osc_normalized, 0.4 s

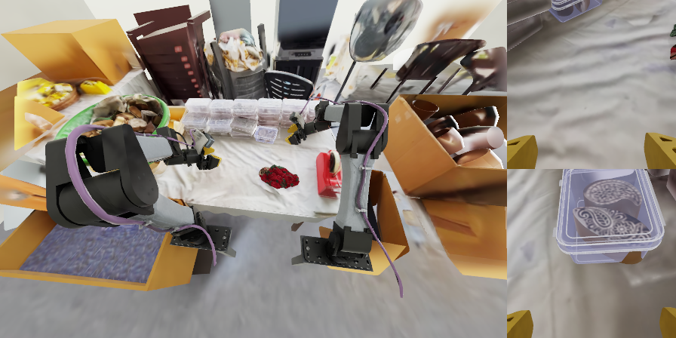R 511 -86 63, 14 83 -53, 98 -19 -5, 69. L 304 235 115, 58 -61 -53, -73 -69 0, 59. Camera -77 4 569, 57 11 -81, 12 -99 -5

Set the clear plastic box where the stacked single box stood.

[0.001, 0.000, 0.005, 0.000, -0.004, 0.006, -0.51, 0.000, 0.000, 0.000, 0.000, 0.000, 0.000, -0.29]
